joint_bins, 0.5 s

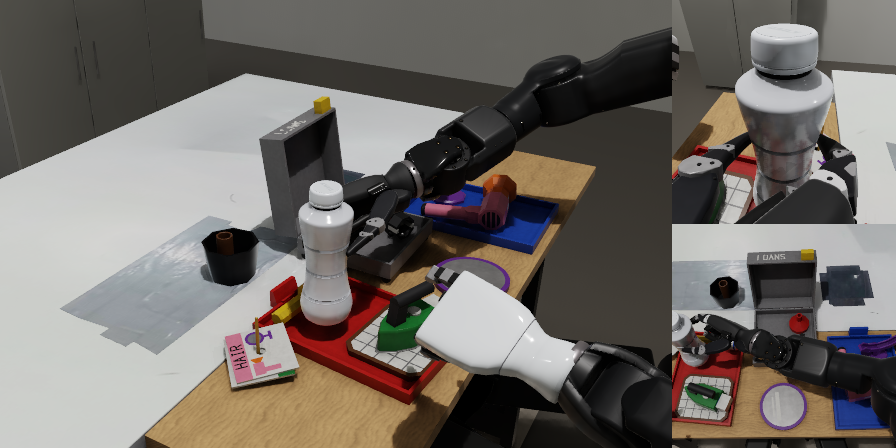R joints -72 -2 82 34 54 1 -11, 457 248 129, -16 94 -28, 98 17 1, 50, tips 22 58 204, 18 129 203, 3 68 134, -20 76 137, -43 84 138. L joints 28 47 -3 -37 17 1 20, 275 277 137, 57 -75 -34, 76 33 55, 58, tips 5 76 186, 9 154 181, 20 97 133, 42 104 129, 65 111 125. Camera 57 906 578, 45 -76 -48, -86 -51 1

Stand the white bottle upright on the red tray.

131 132 130 137 126 123 131 109 128 128 128 128 128 128 128 128 128 128 128 128 128 128 128 128 128 128 128 128 128 128 179 128 128 128 128 128 128 128 128 128 128 128 128 128 128 128
